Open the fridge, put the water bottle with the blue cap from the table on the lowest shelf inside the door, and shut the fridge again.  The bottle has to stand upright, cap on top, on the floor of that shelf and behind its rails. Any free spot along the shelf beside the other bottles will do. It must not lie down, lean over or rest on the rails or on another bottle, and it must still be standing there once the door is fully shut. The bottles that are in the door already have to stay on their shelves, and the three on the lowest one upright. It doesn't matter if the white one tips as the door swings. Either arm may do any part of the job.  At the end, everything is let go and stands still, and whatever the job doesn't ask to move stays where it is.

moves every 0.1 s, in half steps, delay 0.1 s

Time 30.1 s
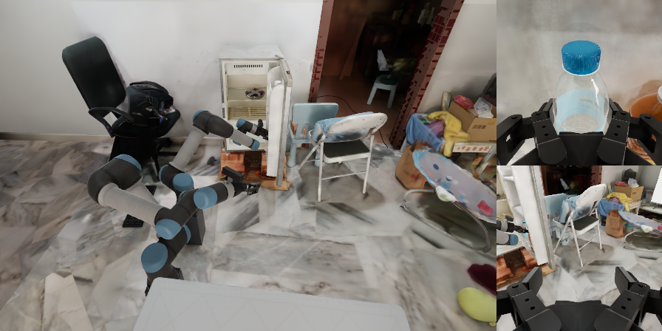C539 R503698472559535573578500437085 L549786697588547505507496400057

L503522495
L503512495
L502506497
L502504497
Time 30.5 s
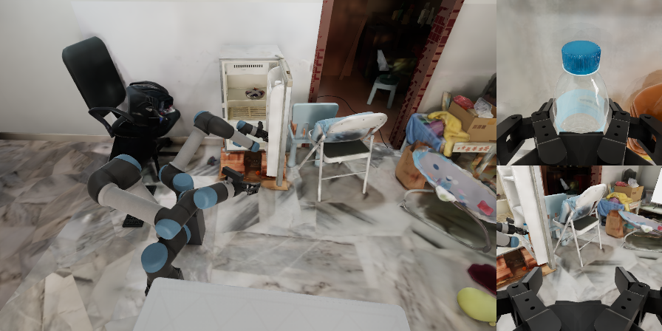C539 R503698472559535573578500437085 L549790697588547505507496400057

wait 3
L500500500
L500502500
L500504500
L500506500
L500506500
L499506502
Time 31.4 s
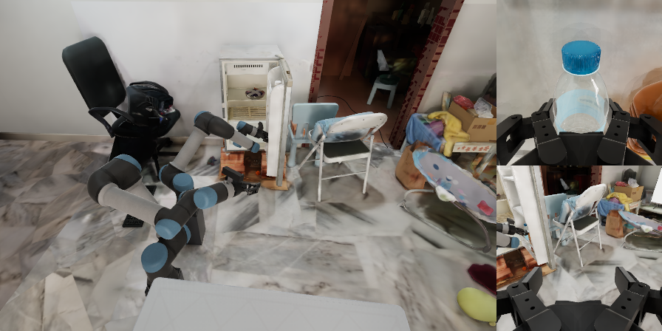C539 R503698472559535573578500437085 L549791696588547504507497400057

L499506502
L499506502
L499508502
L500500500
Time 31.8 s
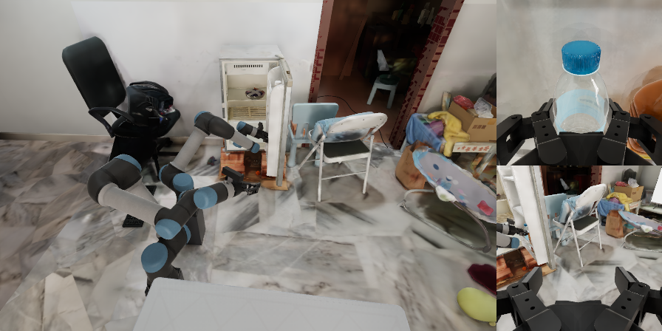C539 R503698472559535573578500437085 L549792696588547504507497400057

hold
L500498500
L500496500
L498494499
L500492500
L499490502
L499492502
L499492502
L499492502
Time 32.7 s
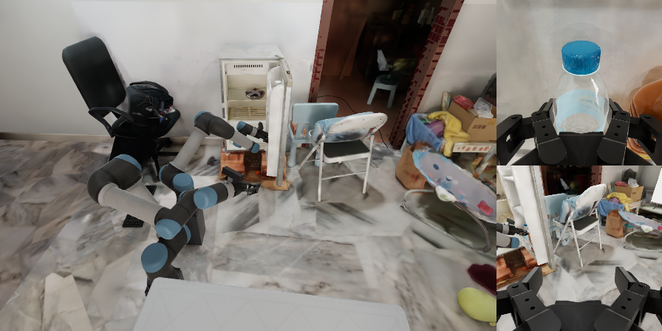C539 R503698472559535573578500437085 L549792696588547504507497400057

L499492502500500500518
L499492502500500500518
L499492502500500500518
L499492502500500500518
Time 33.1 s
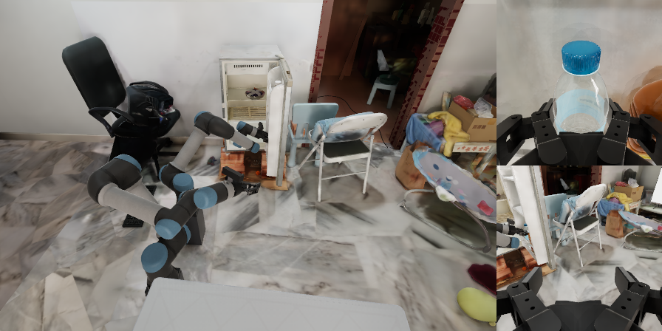C539 R503698472559535573578500437085 L549792696588547504507497400057

L499492502500500500518
L499490502501500498505
L499490502
L499490502
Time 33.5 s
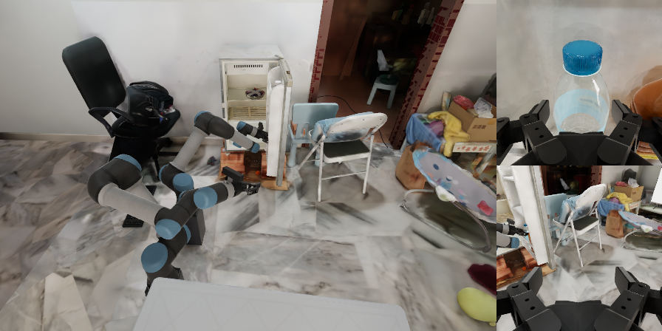C539 R503698472559535573578500437085 L549792696588547504507496400075

L499492502
L499494502
hold
hold
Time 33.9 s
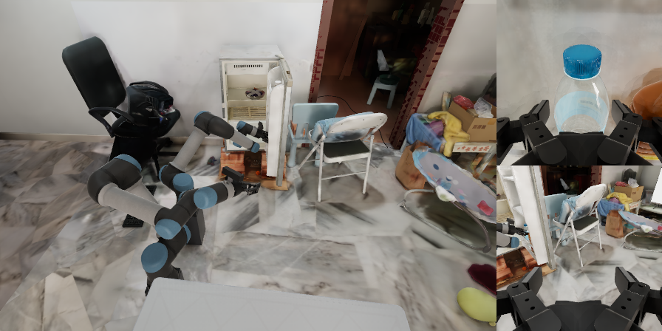C539 R503698472559535573578500437085 L549791696588547504507497400075

hold
L493496500
L484494499
L461484499
L437478498
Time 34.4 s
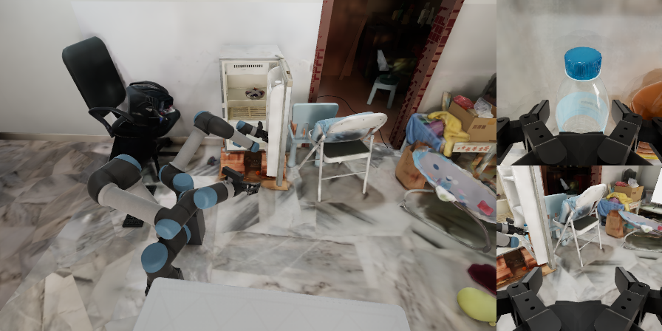C539 R503698472559535573578500437085 L548790696588546504507497400075

L415468496
L397462494
L388456479500494500500
L385452465500488500500
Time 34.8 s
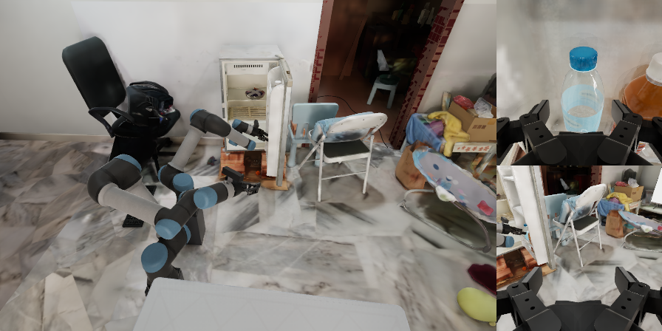C539 R503698472559535573578500437085 L539786696589546505507497400075

L380444436502478497505
L377438410503470495505
L375434395504464493508
L376432386506460494508
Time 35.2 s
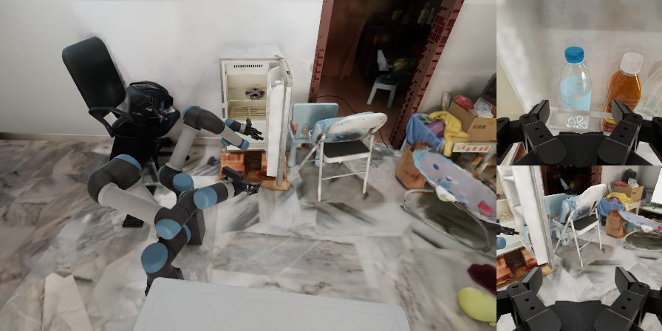C539 R503698472559535573578500437085 L525779690589545512514498401076

L389440392506464494507
L401446402504468493505
L424460421503474495500
L443472440502480497500
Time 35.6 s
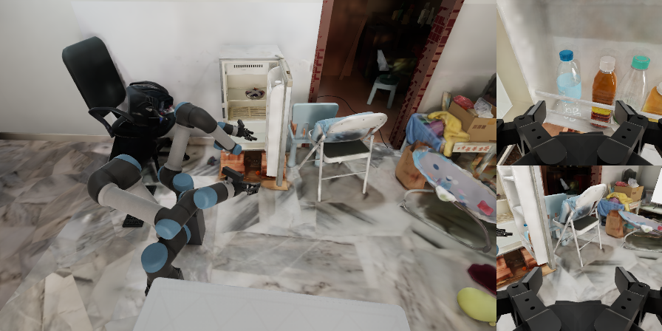C539 R503698472559535573578500437085 L511771677587542526529500404083

L465484461501488498500
L479492477500492500500
L490498486
L495502492
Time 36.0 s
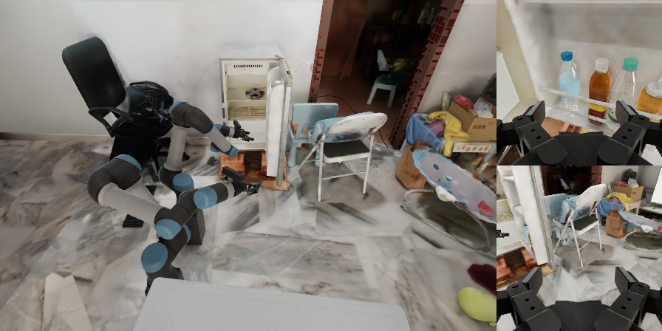C539 R503698472559535573578500437085 L506767672586541532535500406085

L499504494
L499506497
L501504498
L501504498
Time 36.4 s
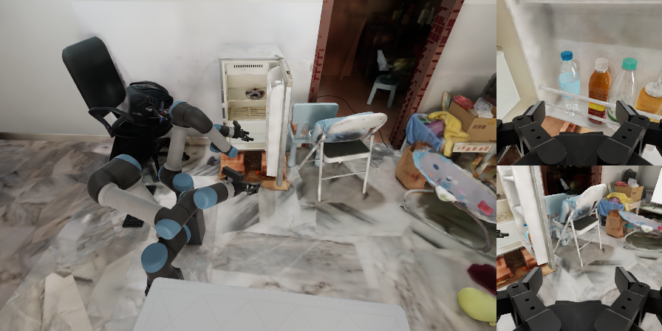C539 R503698472559535573578500437085 L506767671585541533536500407085

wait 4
L502500494
L504498486501498498500
L511496464501496498500
L516492444501492498500
L525486412502486497500
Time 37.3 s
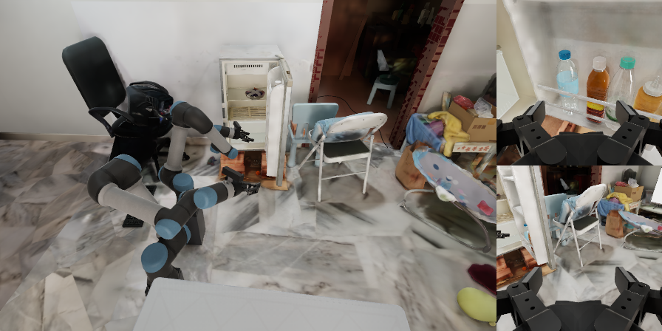C539 R503698472559535573578500437085 L506768669585541534537500407085

L532482385502482497500
L543478354503478495500
L550474328503474495500
L553472308504470493500
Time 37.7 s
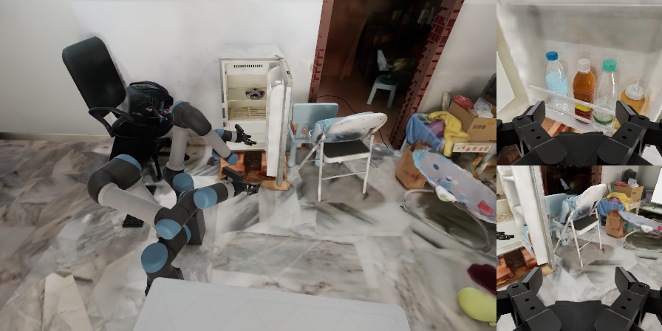C539 R503698472559535573578500437085 L511766656583540540543500410085

L556470296504468493500
L559468291505466492500
L563468289505466492500
L588466305505462492500
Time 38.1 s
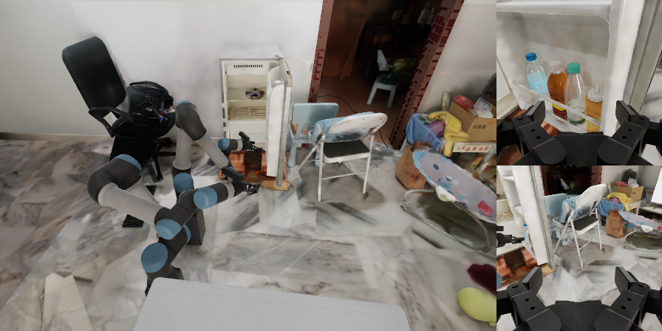C539 R503698472559535573578500437085 L518763632578538551555501416085

L612464320505460492500
L646464356508456491500
L674464385508454491500
L695466415510452492500
